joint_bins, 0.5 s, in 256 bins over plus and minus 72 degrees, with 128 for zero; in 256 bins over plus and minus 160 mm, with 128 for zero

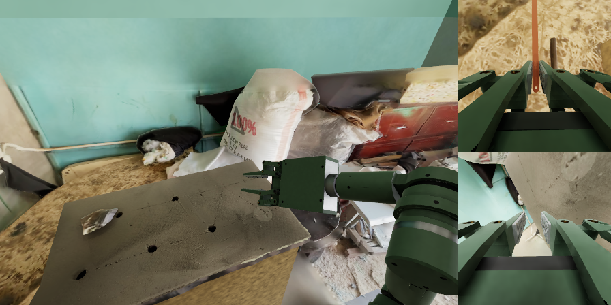R joints 146 -111 50 115 13 -111 -33, 511 -52 587, 64 55 -54, -70 14 -70, 28. L joints -57 -91 78 -116 1 51 -12, 377 610 77, 51 19 -84, 35 -94 1, 11. Torso joints 353. Base. Camera 106 -2 942, 83 0 -55, 0 -100 0

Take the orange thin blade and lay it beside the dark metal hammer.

127 127 129 128 127 128 127 89 126 125 127 143 129 115 130 0 128 128 128 128
